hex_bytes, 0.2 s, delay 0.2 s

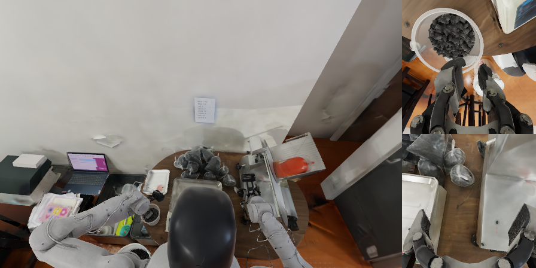R 281 936 476, -4 58 81, 100 -2 6, 120. L -266 1067 350, 7 100 5, 78 -2 -62, 18. Camera 1214, 2 72 69, 100 -2 0

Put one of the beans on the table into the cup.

80080080080080080000076C92B8937CF85091AD80
